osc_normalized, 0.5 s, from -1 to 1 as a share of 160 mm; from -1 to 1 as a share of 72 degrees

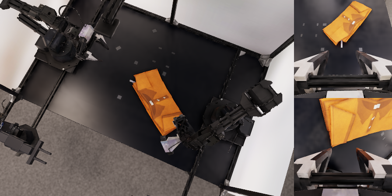R -131 -263 110, 39 30 -87, 55 69 48, 55. L 2 185 249, 0 -76 -65, -100 -1 1, 60. Camera -354 -192 1281, 23 10 -97, 40 -91 0

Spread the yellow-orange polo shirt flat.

[0.289, 0.189, -0.104, -0.156, 0.272, -0.176, -0.84, 0.000, 0.000, 0.000, 0.000, 0.000, 0.000, -1.00]
